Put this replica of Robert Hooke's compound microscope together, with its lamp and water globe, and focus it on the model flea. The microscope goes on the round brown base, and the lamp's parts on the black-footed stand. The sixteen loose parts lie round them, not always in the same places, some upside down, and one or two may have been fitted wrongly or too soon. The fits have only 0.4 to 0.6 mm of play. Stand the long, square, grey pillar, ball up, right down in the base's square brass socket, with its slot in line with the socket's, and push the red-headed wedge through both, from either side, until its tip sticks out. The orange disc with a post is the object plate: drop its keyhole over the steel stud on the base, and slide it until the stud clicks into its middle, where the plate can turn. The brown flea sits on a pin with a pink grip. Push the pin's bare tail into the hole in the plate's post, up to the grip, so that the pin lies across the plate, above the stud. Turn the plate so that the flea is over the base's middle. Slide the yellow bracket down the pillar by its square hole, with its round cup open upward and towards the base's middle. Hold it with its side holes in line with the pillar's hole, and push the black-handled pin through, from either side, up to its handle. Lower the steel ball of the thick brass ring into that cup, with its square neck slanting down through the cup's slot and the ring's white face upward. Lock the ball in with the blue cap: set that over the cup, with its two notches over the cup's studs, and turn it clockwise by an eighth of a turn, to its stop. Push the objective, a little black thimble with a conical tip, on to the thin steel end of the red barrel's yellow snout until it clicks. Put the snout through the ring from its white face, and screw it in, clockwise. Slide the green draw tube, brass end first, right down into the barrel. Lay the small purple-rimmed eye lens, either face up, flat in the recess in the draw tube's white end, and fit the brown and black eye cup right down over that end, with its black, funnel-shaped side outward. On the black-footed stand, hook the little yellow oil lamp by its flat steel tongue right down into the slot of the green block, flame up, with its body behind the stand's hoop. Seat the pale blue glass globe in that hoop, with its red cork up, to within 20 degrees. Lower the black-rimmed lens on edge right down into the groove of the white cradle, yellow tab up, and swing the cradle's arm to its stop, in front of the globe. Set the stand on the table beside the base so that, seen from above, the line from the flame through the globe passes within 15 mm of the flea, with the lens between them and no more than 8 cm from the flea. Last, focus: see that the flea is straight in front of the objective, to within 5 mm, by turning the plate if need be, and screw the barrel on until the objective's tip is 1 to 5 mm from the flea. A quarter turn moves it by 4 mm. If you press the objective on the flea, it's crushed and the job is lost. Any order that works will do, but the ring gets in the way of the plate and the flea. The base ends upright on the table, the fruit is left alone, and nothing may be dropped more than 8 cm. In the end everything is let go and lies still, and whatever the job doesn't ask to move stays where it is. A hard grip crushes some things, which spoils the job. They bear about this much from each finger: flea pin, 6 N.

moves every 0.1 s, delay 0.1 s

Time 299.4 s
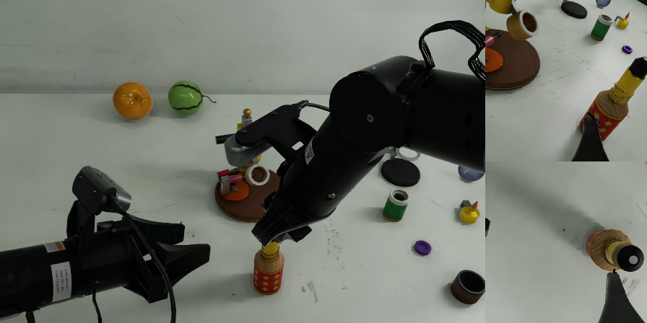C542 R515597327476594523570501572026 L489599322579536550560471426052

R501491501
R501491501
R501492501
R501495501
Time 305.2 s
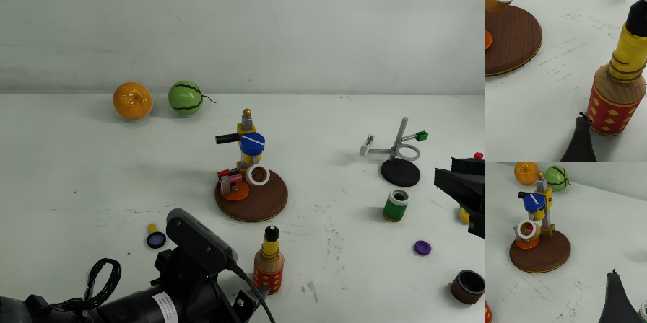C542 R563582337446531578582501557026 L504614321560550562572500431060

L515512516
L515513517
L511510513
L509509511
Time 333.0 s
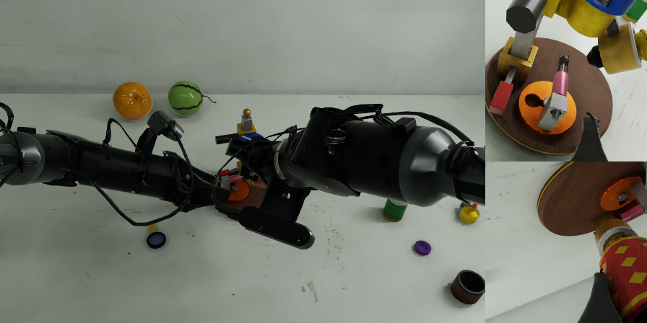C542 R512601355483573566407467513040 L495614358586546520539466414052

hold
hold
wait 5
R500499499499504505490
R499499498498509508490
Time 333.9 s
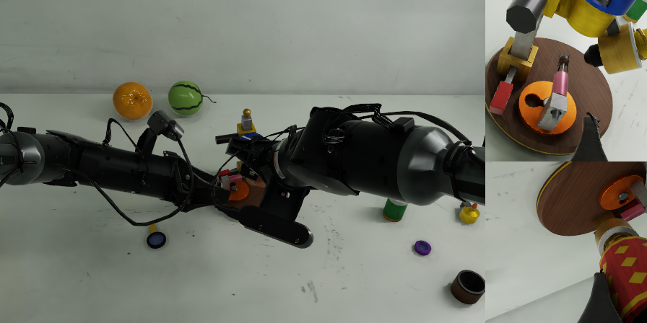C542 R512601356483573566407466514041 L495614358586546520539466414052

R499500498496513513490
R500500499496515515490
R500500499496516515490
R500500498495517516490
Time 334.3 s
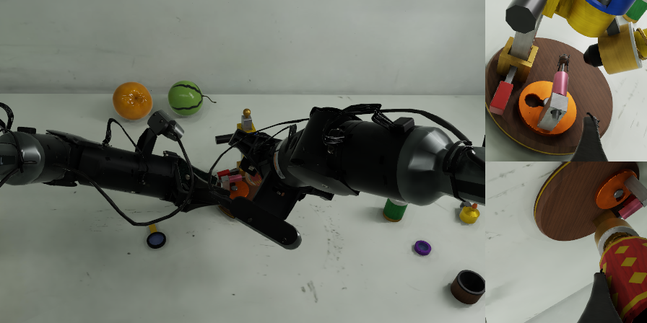C542 R512601356483573566415455528041 L495614358586546520539466414052

R500500498495517516490
R500500499495517516490
R500500499495518517490
R500500499495518517490
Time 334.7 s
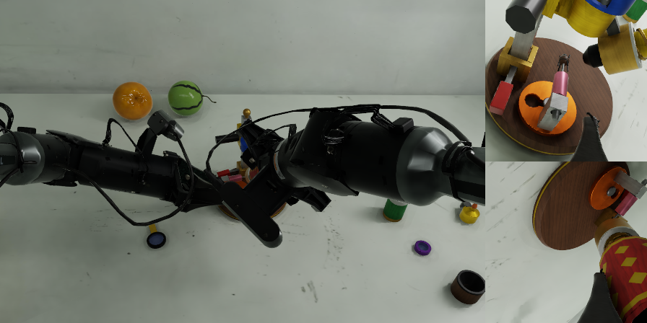C542 R512601356483573566433442547041 L495614358586546520539466414052

R500500499495518517490
R500500498495518517490
R500500498495518517490
R500500499495518517490
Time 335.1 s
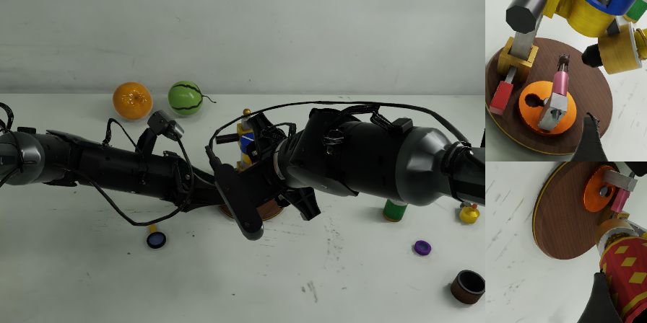C542 R512602356484573566455435561041 L495614358586546520539466414052

R500500499495518517490
R499500498495518517490
R499500498495518517490
R499500498495518517490
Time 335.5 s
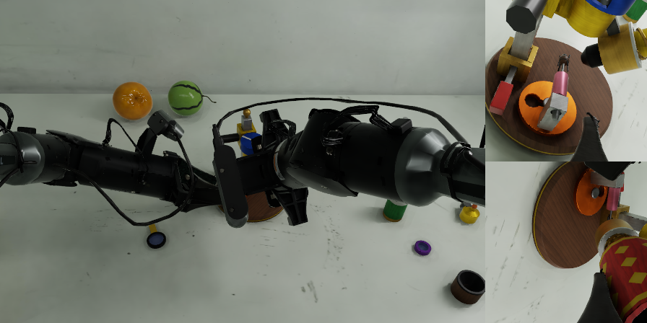C542 R512602356484573566477432570041 L495614358586546520539466414052

R499500498495517517490
R499500498495517517490
R499500498495517517490
R499500498495518517490
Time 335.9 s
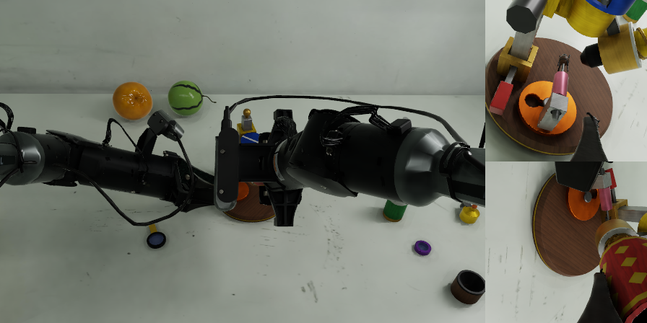C542 R512602356484574566503434575041 L495614358586546520539466414052

R500500499495518517490
R500500499495518517490
R500500499495518517490
R500500499495518517490
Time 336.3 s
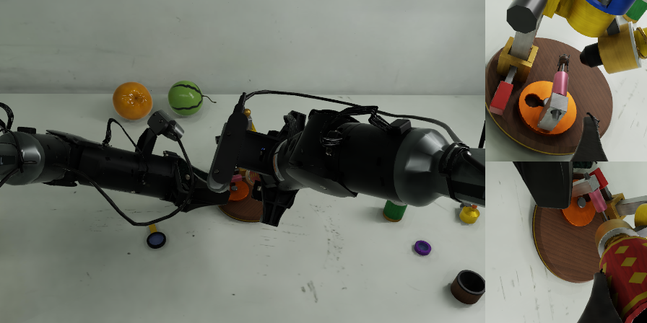C542 R512602356484574566529440575041 L495614358586546520539466414052

R499500499495518517490
R499500499495518517490
R499500499495518517490
R499499499495518517490
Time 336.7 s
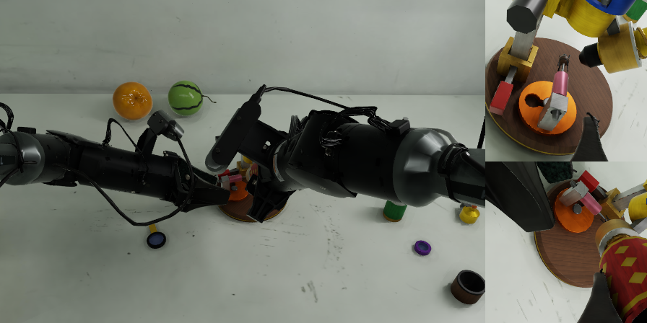C542 R513602356484574565553451569041 L495614358586546520539466414052

R499499499495518517490
R499500499495518517490
R499500499496518517490
R499499499496518517490
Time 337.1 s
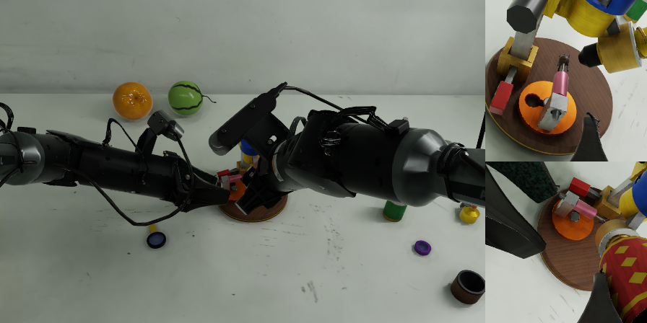C542 R513603356484574565576467556041 L495614358586546520539466414052

R499500499495517516490
R499500499496516516490
R498500499497513512490
R499500499497510509490
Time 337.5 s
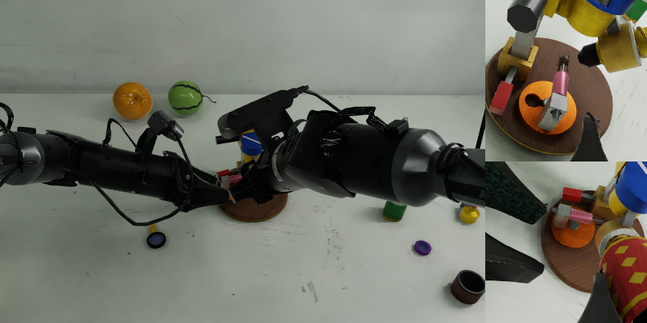C542 R513603356484574565589482543041 L495614358586546520539466414052

R499500499499505505490
hold
hold
hold
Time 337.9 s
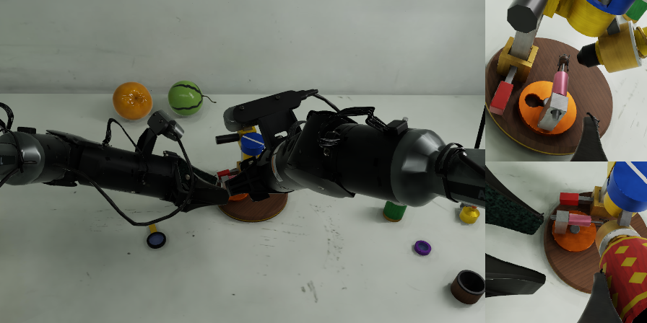C542 R512603356484574565593489536041 L495614358586546520539466414052

hold
hold
R499500499500499499514
R500500500500499499513
R501500500500500500517
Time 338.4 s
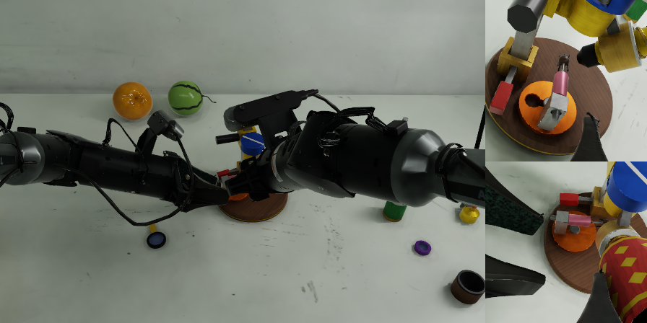C542 R512603356484574565593489536046 L495614358586546520539466414052

R501500500500500500506
hold
R501501499
hold
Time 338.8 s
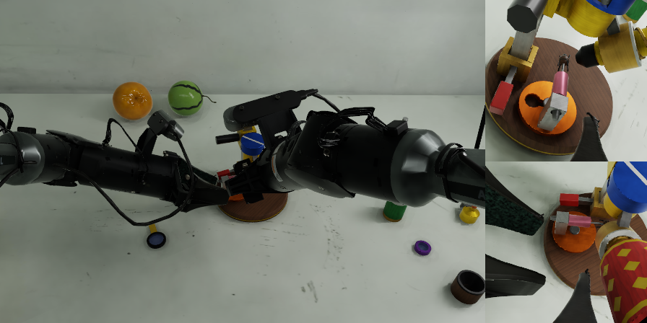C542 R512603356484574565592488536057 L495614358586546520539466414052

hold
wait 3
R501492493
R502485486
R507476478500501501500
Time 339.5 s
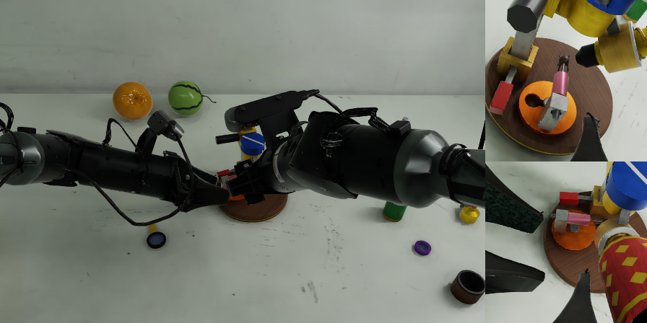C542 R513602355483574565592488537057 L495614358586546520539466414052

R511472471
R524482475497505500500
R536493482495508500500
R530502489495507500500
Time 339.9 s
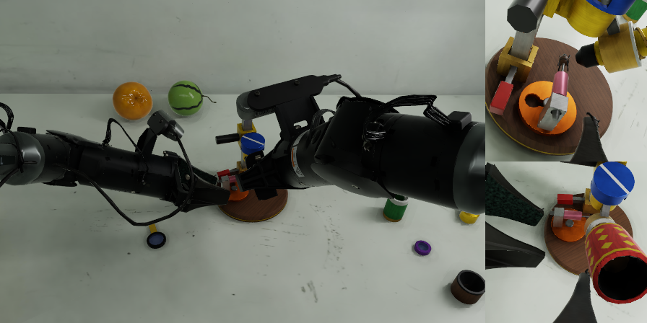C542 R518592347483573566593490535057 L495614358586546520539466414052

R534509496495509500500
R538513501495509500500
R544517503495511501500
R532512502496508501500
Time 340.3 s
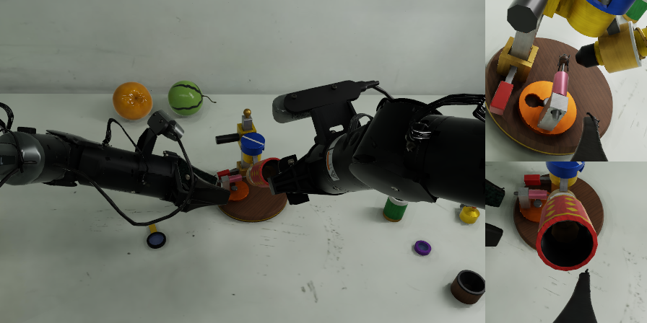C542 R528594347489575565595490528057 L495614358586546520539466414052

R530511503497508502494
R532511503497509503494
R540514504496510503500
R529511503497508503500
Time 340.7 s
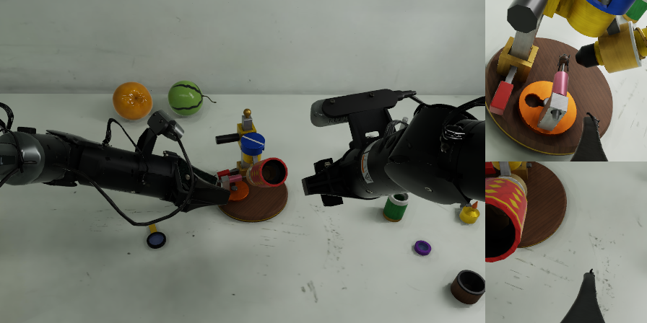C542 R539598348494577563598492520052 L495614358586546520539466414052

R529510503497508503500
R533511503497508503500
R540513504496510503500
R530511503497507502500
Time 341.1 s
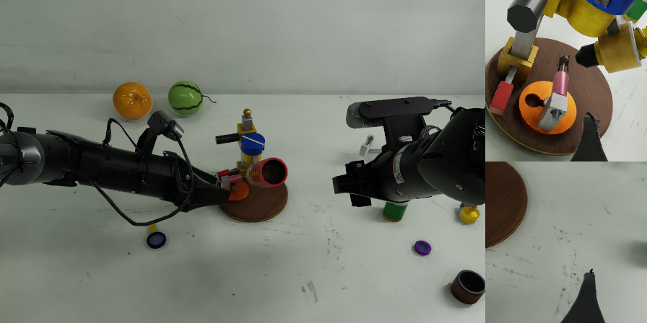C542 R552602349498579561599495509052 L495614358586546520539466414052

R529511503497507502495
R533511503497508502495
R540513504496510502500
R529511502497507502500
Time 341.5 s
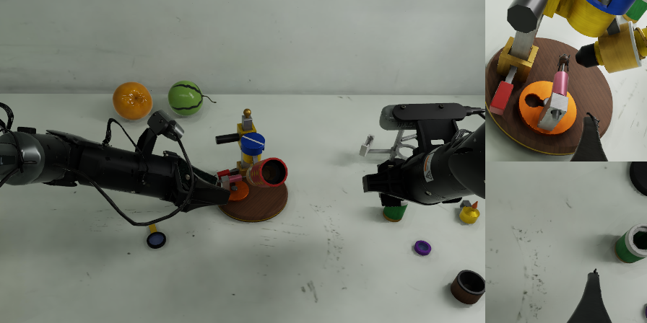C542 R561604350502581559600496502048 L495614358586546520539466414052

R529512502497507502500
R533515503496508502500
R540517504496510503500
R529515502496507502500
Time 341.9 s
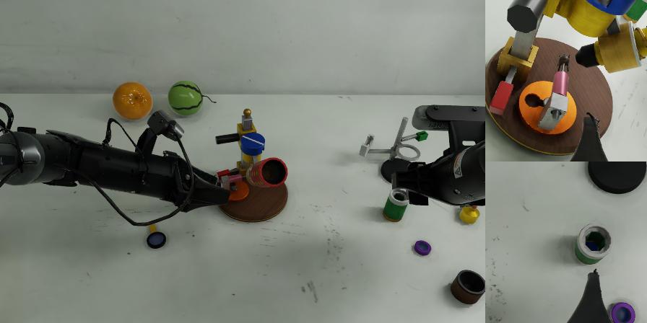C542 R572606351506582557600497494048 L495614358586546520539466414052

R529515502496507502500
R531516502496508502500
R534517503496509502500
R530514503496508502500
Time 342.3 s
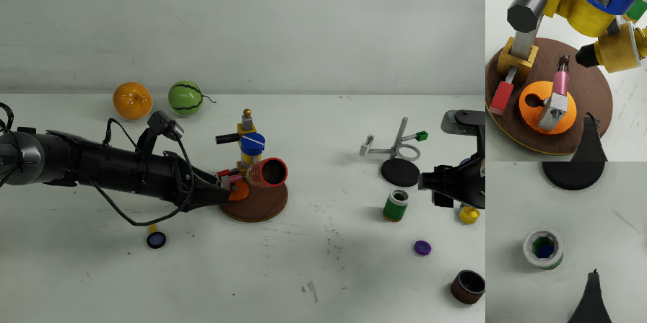C542 R583610352509584554599498486048 L495614358586546520539466414052

R524511504497506502500
R520508505498505502500
R517507504498504502500
R514507504499504502500
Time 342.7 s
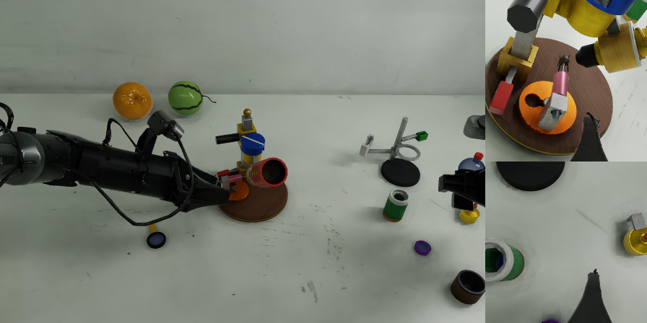C542 R591613352512585551598499480048 L495614358586546520539466414052

R511506503499503502500
R510506503499503502500
R509505504499503501500
R509505504499503501500
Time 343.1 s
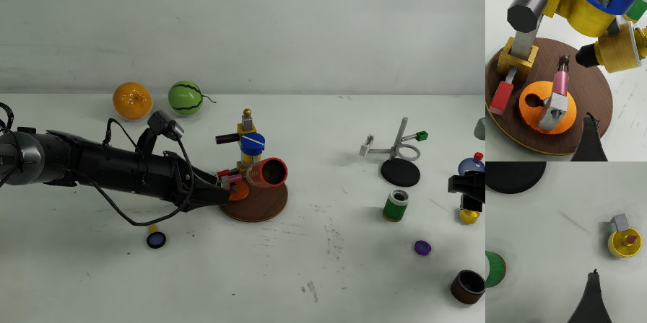C542 R594614352512586549597499477048 L495614358586546520539466414052

R509505504499503502500
R507504503499503501500
R504503503
R501503502
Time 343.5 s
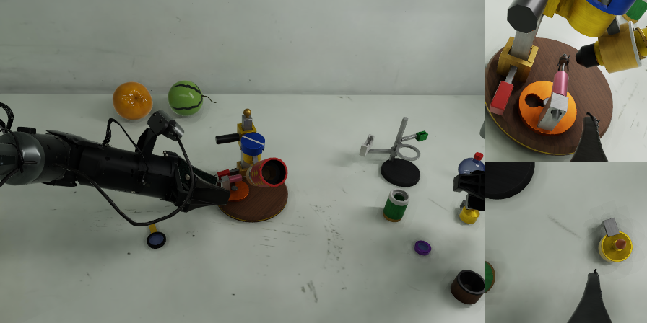C542 R596615353513586549597500475048 L495614358586546520539466414052

R501503502
R501503502
R501503501
R501503501
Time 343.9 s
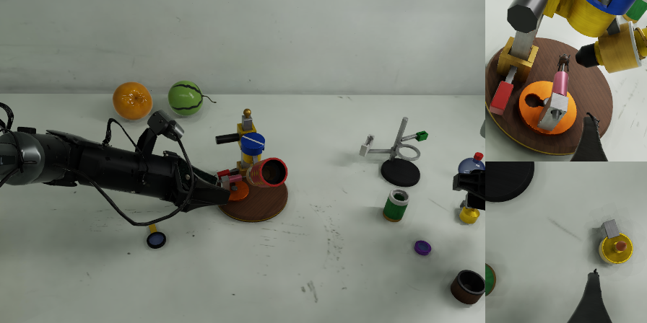C542 R596615353513586549597500474048 L495614358586546520539466414052

R501502500
hold
hold
hold
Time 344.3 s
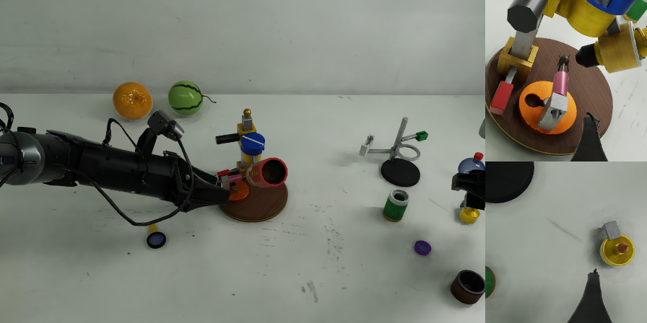C542 R596616353513586549597500474048 L495614358586546520539466414052

R502509504
R504517509500499501500
R504522513
R503520515
R501514514
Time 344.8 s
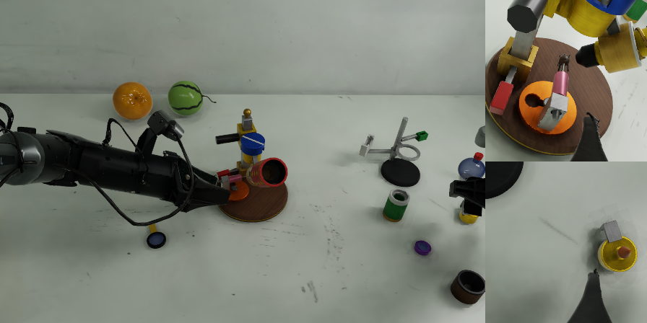C542 R598622355513588546597499474048 L495614358586546520539466414052

R500510513
R501508511
R501507510
R501507509
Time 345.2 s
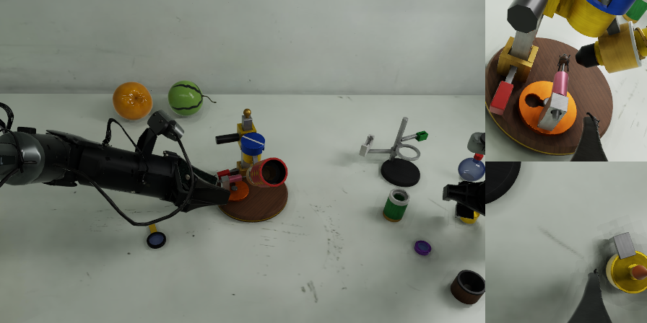C542 R598626358512588547597500475048 L495614358586546520539466414052

R501504508
R501504508
R501504508
R501504508
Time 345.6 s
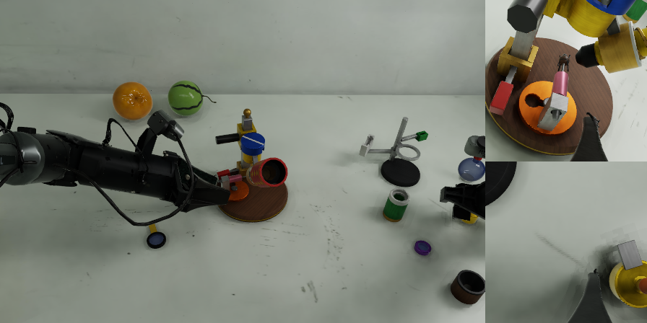C542 R599629359512588547597500474048 L495614358586546520539466414052

R500502506
R500500505
R500498504
R499497504
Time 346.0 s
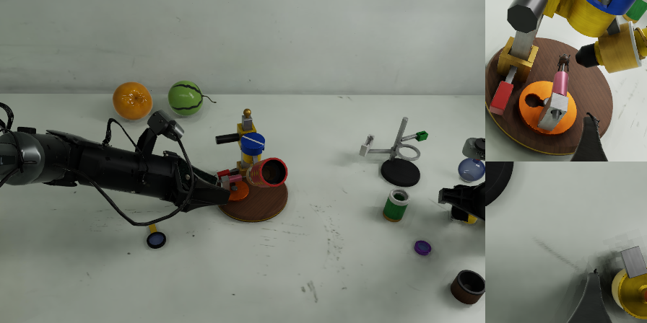C542 R599630360512588547597500474048 L495614358586546520539466414052

R499497504
R499498504
R499498503
R500499502
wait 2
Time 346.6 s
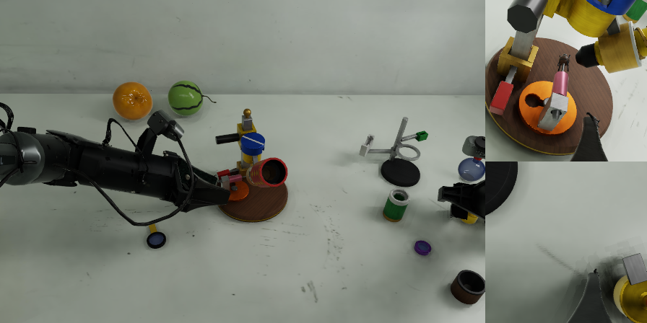C542 R599630361512587548597501475048 L495614358586546520539466414052

hold
hold
R500500500500500500460
R500500500500500500460
R500500499500500500467
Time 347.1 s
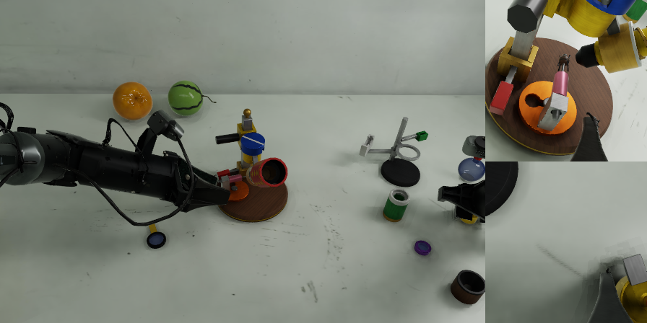C542 R599630361512587548597501475029 L495614358586546520539466414052

R500500499500500500476
R500500500500500500476
R500500499500500500476
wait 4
R499492501
R499483502500500499490
R499471513499498498490
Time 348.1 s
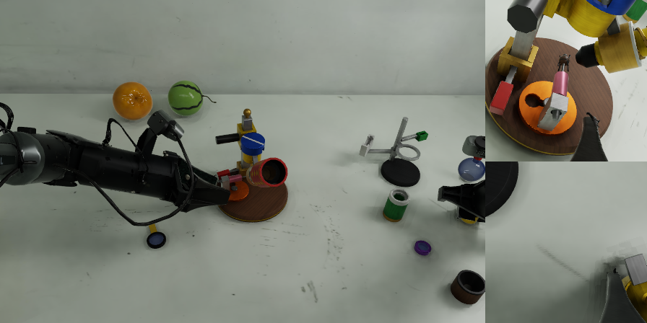C542 R599630361512587548597501475025 L495614358586546520539466414052

R499461524499496498490
R495455537499493498490
R490456543499490499490
R484467541498487500490
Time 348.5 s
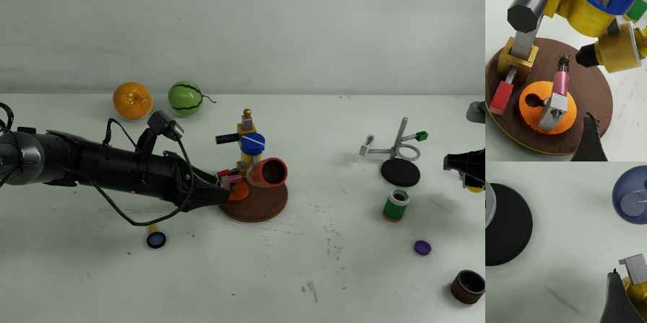C542 R600617371513586550598498479025 L495614358586546520539466414052

R478478536497485501490
R477486529497485502490
R482494517497490502490
R482498514498491502490
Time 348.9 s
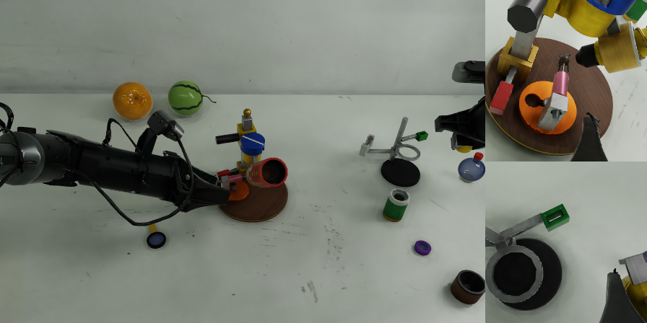C542 R597609383506586551600497493025 L495614358586546520539466414052

R482500514499491502490
R480500515500490502490
R481500513500490502490
R483499511499492502490
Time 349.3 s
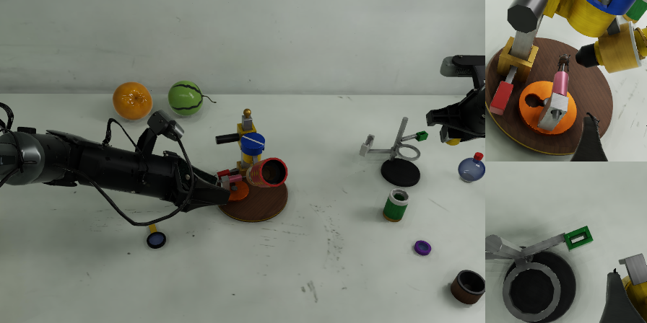C542 R594610388501586551600498501025 L495614358586546520539466414052

R485499507499494502490
R486501505499495502490
R487503504500495502490
R487504505500495502490
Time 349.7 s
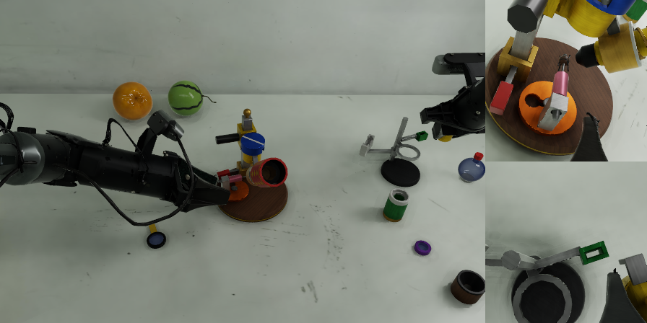C542 R592611391498586551600498507025 L495614358586546520539466414052

R487504505500495502490
R488502505500496502490
R490499503500497502490
R491497502
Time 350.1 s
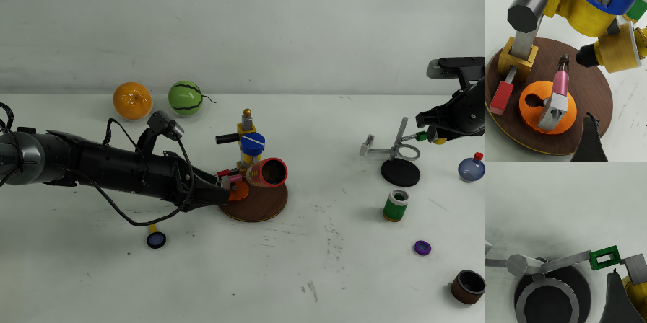C542 R591613392496586550600499510025 L495614358586546520539466414052

R491497501
R491497500
R491498500
R493498500
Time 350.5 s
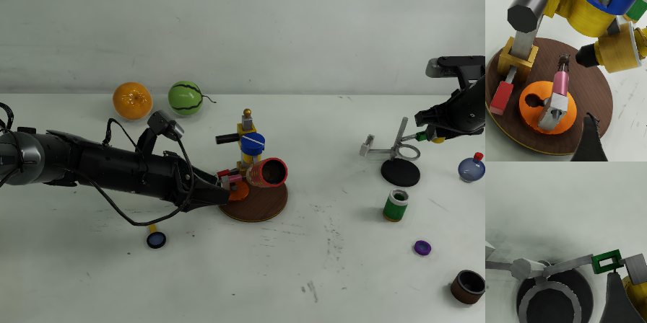C542 R590613392495586550599500510025 L495614358586546520539466414052

R495499500
R497499500
hold
hold
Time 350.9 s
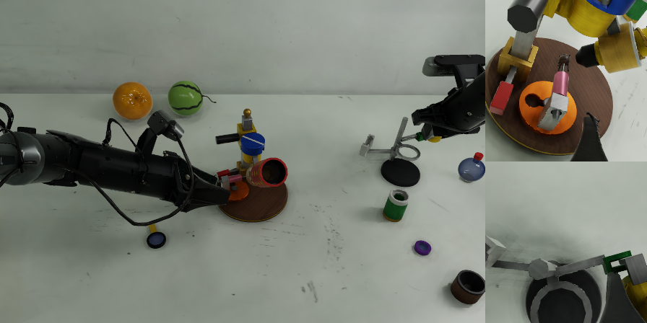C542 R588612393494586550599501512025 L495614358586546520539466414052

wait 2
R501501500
R502502499501501500490
R502502499
R502503500
R502499501
R502498501
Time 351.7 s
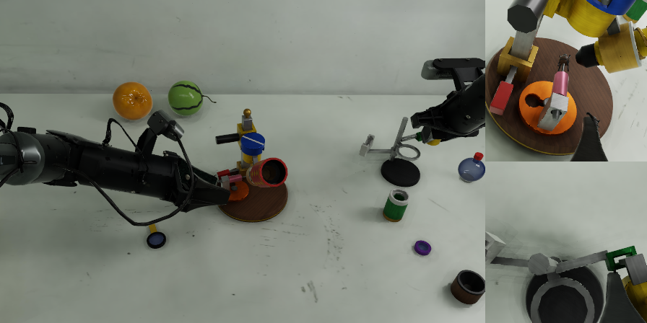C542 R588613392494587549599501512025 L495614358586546521539466414052

R501498501
R501498501
R501497501
R501497501
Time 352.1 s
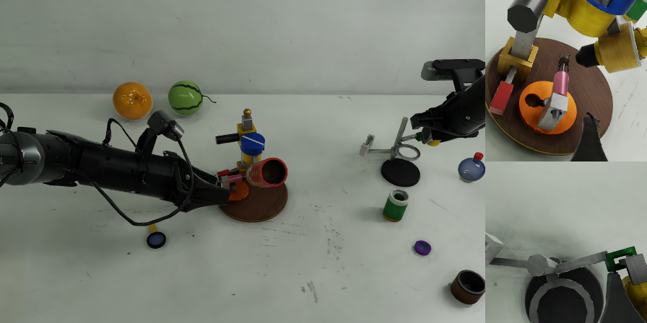C542 R588614392494586550599501511025 L495614358586546521539466414052

R501497501
hold
hold
hold
hold
R500500500
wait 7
R500501499
R500503499
R500504499
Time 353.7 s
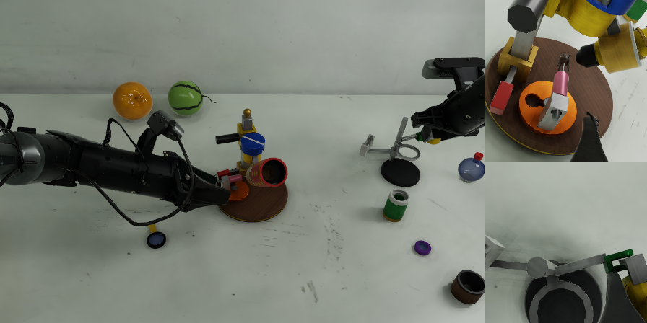C542 R588613392494586551599500511025 L495614358586546521539466414052

R500505500
R500505500
R500506500
R500508500
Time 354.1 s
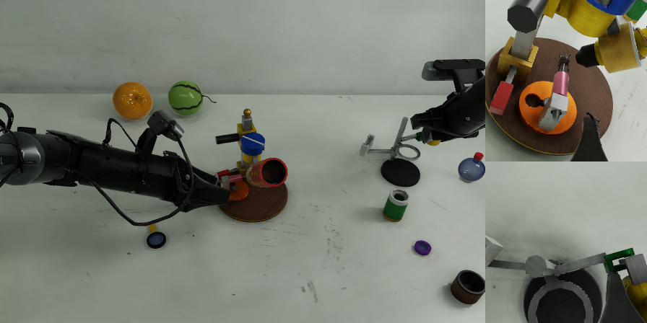C542 R588614392494586551599500511025 L495614358586546521539466414052

R500507500
R499507499
R499507498
R499507498
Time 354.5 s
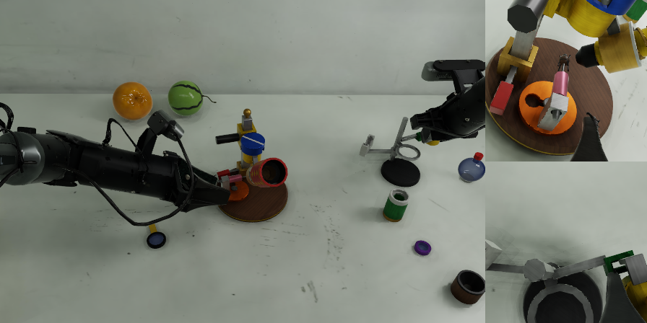C542 R588614393494585552599500511025 L495614358586546521539466414052

R500507498
R500507498
R500506498
R499506498
R499506498
R500506498
R500505498
R499505498
R499505498
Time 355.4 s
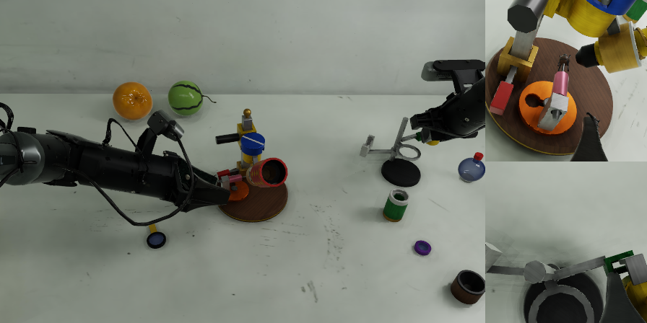C542 R588614393494585552599500511025 L495614358586546521539466414052

R500505498
R500504498
R500504498
R499504498
R500504498
R500503498
R499503498
R499503498
R500503498
R499503498
R500503499
R499502499
hold
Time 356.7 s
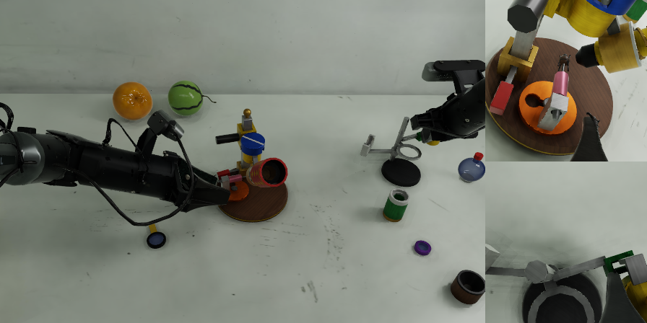C542 R589614393494585553599500511025 L495614358586546521539466414052

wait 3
R500497501499498501490
R501493502499496501490
R501494502499496501490
R501495501
R502496502
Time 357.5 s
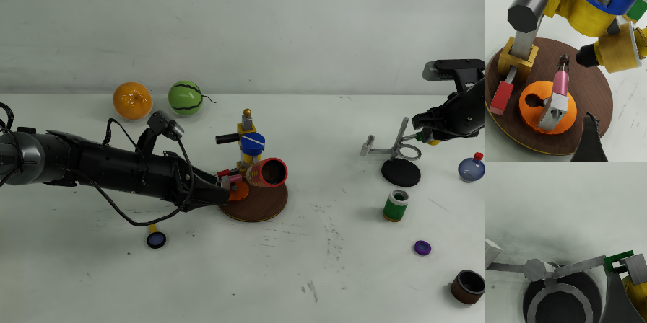C542 R589614393492586551599501514025 L495614358586546521539466414052

R502498502
R502500502
R502502502
R501502502
